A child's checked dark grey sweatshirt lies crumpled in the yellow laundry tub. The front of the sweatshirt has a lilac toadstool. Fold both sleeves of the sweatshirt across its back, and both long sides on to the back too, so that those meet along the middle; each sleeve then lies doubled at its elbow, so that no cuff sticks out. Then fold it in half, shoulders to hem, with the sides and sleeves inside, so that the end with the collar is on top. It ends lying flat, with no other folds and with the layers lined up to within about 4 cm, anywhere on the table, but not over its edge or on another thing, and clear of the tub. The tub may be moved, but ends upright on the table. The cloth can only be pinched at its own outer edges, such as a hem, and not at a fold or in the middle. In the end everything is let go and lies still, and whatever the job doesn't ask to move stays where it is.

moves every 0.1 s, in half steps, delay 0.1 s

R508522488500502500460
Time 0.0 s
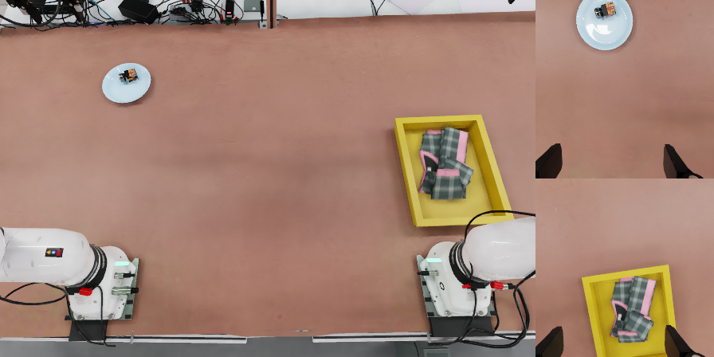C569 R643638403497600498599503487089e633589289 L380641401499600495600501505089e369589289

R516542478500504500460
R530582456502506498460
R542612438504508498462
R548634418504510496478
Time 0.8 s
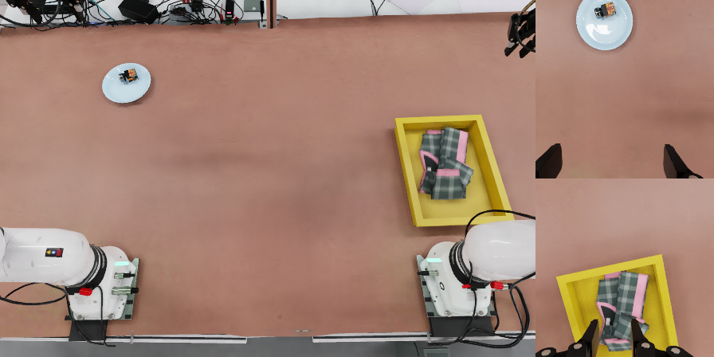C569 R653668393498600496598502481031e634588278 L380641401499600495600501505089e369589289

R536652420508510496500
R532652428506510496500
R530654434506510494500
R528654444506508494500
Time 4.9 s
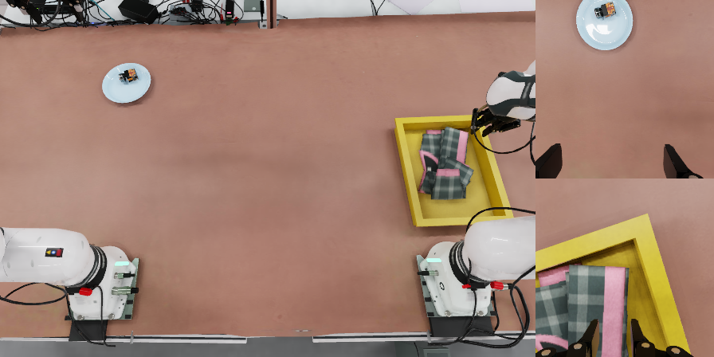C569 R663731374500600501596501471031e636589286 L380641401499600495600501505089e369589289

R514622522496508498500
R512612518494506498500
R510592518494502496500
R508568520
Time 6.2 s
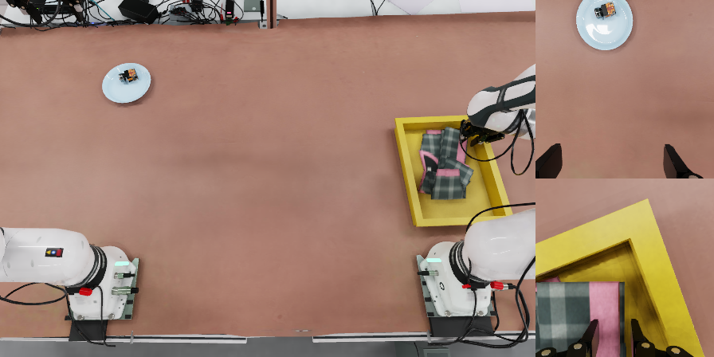C569 R664749375500600501594500466031e638594305 L380641401499600495600501505089e369589289

R504526516
R504522510
R504516504
R502510498
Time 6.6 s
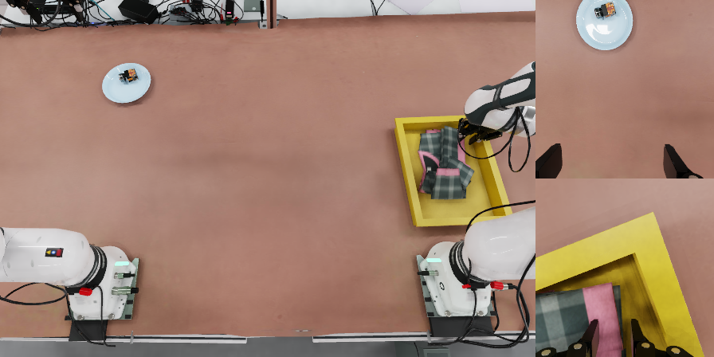C569 R665751377501600501594499466031e638596308 L380641401499600495600501505089e369589289

R500506492
R498502490
R498500492
R498496494
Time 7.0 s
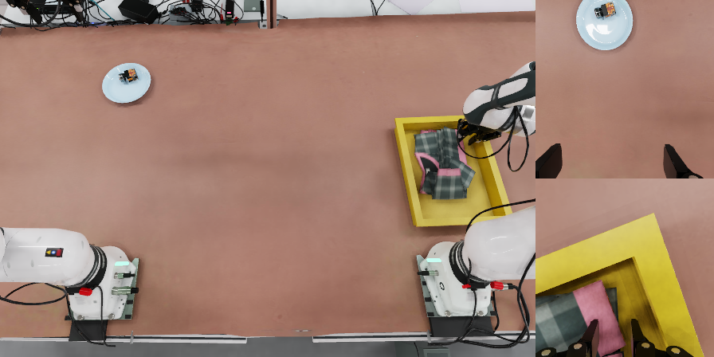C569 R665753378501600500594499466031e638597310 L380641401499600495600501505089e369589289

R498496494
R498496494
R498496494
R498496494500500502468
R498496494500500502468
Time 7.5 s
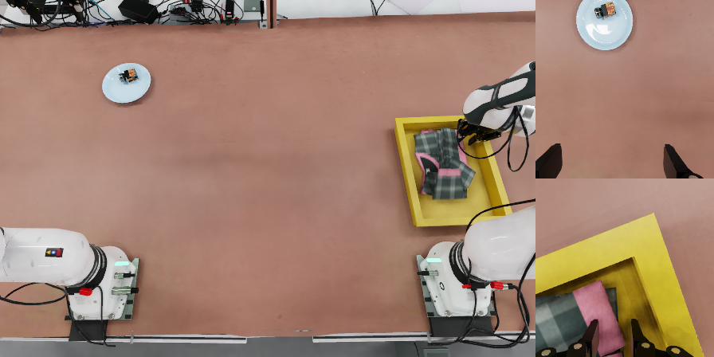C569 R665753377501600500594499466030e638597310 L380641401499600495600501505089e369589289

R498496494500500500471
R498496496500500500487
R500492502502500500489
R502492506502500500489
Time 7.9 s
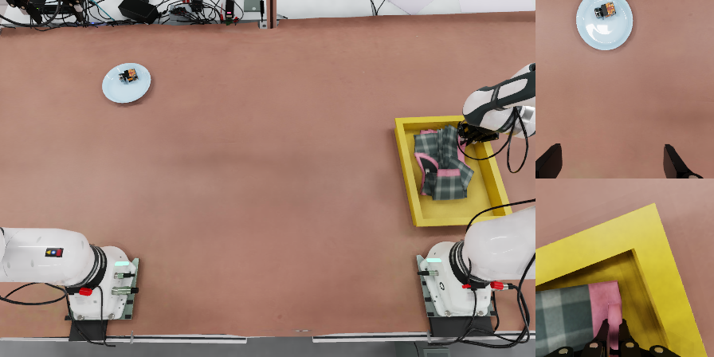C569 R665753376500600499594499467010e638597310 L380641401499600495600501505089e369589289

R502492506502500500489
R500492506
R500492504
R500492504
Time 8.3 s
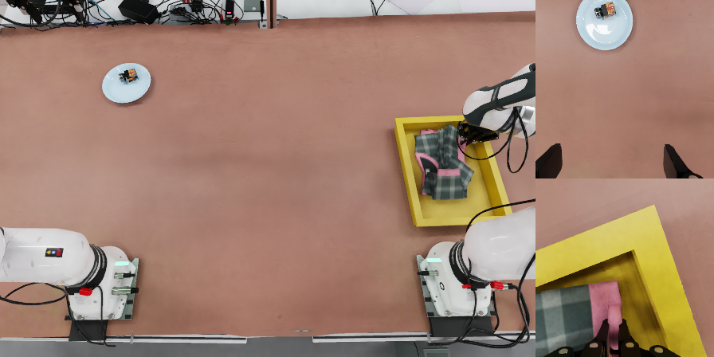C569 R665753376500600499594499467010e638596309 L380641401499600495600501505089e369589289

R500494502
hold
hold
hold
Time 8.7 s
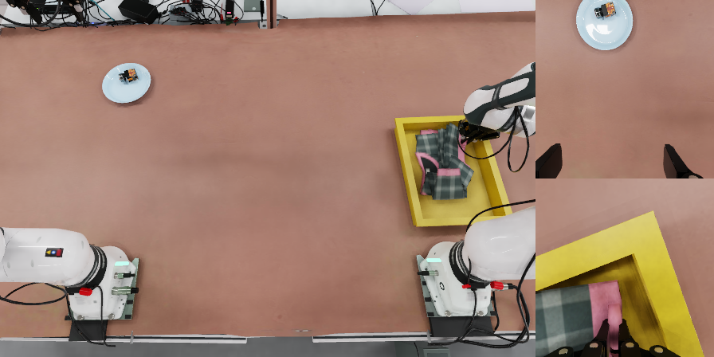C569 R665752377500600500594500466010e638596309 L380641401499600495600501505089e369589289

hold
hold
hold
hold
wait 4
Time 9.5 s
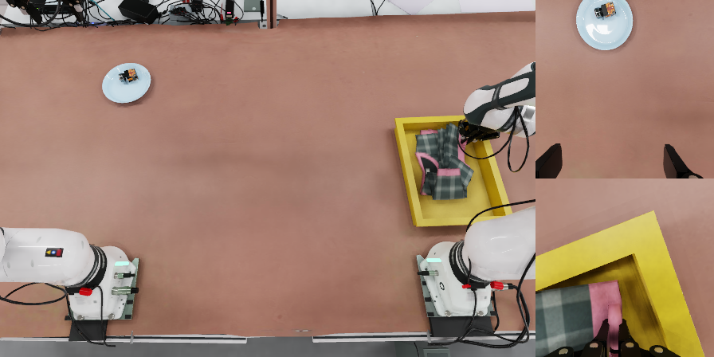C569 R665752377500600500594500466010e638596309 L380641401499600495600501505089e369589289

hold
hold
hold
hold
R500500500500500500520
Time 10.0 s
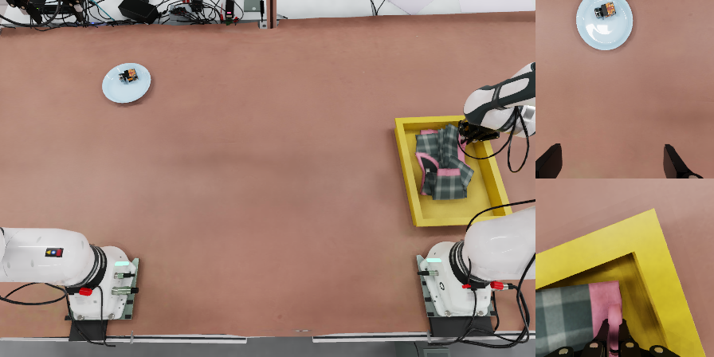C569 R665752377500600500594500466010e638596309 L380641401499600495600501505089e369589289

R500500500500500500520
R500500500500500500520
R500500500500500500509
hold
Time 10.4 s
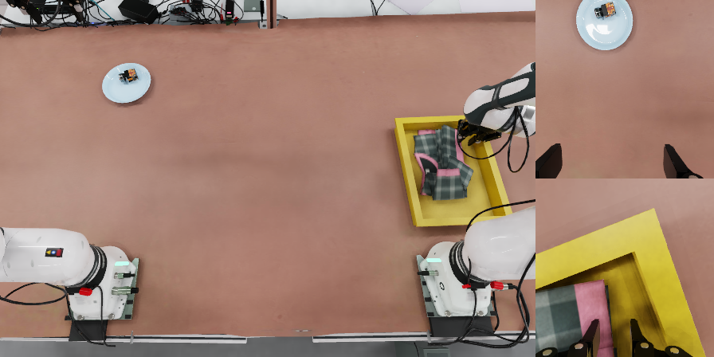C569 R665752377500600500594500466030e638596309 L380641401499600495600501505089e369589289

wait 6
R500492500
R500484500
R504468506500494500500
R506454510500486500500
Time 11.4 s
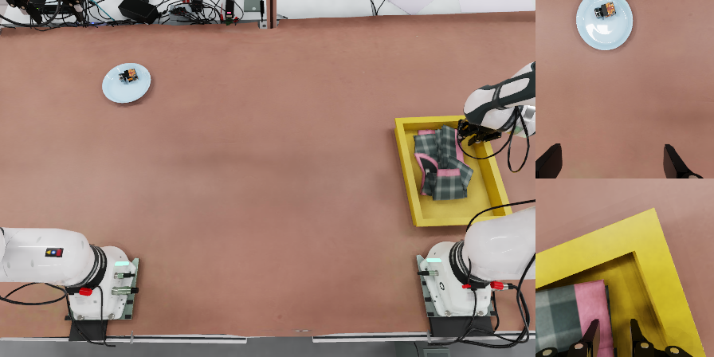C569 R665752377500600500594500467030e638596308 L380641401499600495600501505089e369589289

R512454518500482498500
R518460524500480498500
R518474522500486498500
R518488516500492498500
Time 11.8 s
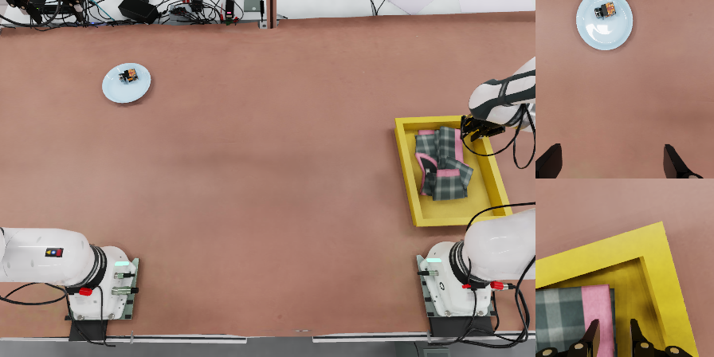C569 R664746378499600500597501474030e638594304 L380641401499600495600501505089e369589289

R516496512
R514500510
R512500510
R512500510
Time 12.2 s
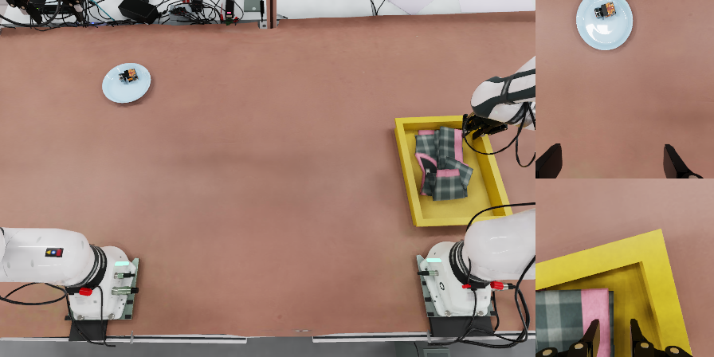C569 R665745379499600500597501476030e638594303 L380641401499600495600501505089e369589289

R512500508
R510502506
R508504504
R504506502
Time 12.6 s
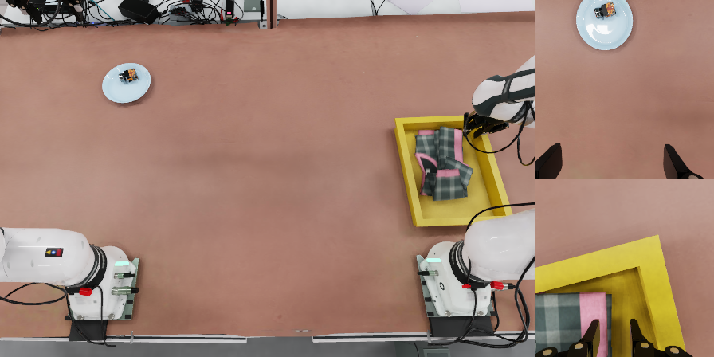C569 R666744380500600500597500477030e638594303 L380641401499600495600501505089e369589289

R502508502
R500508502
R500508502
R500506502
R500504502
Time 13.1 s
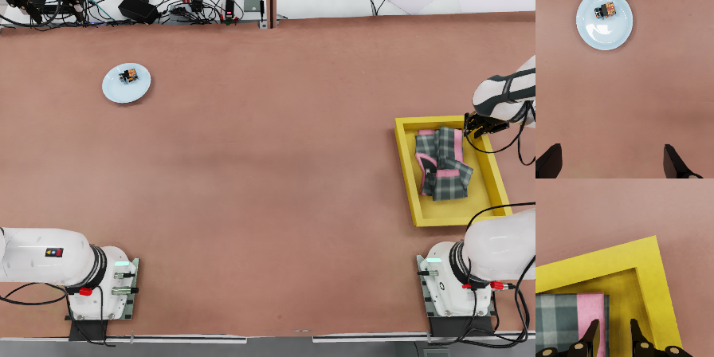C569 R666745380500600500597500477030e638594304 L380641401499600495600501505089e369589289

hold
hold
hold
hold
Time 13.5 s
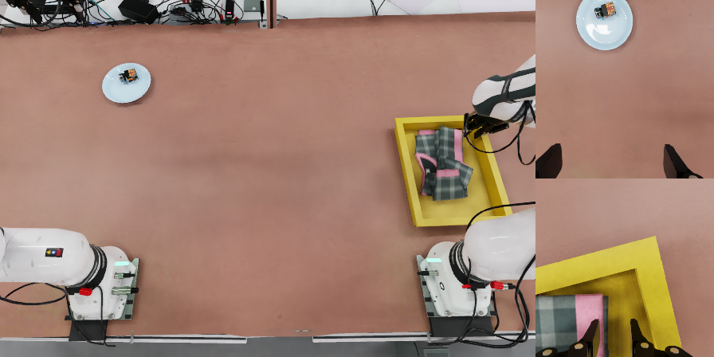C569 R667746380500600499597500477030e638594305 L380641401499600495600501505089e369589289

R490500502
R484500500
R472508500
R466514498500500498500
R472524496
R480530494
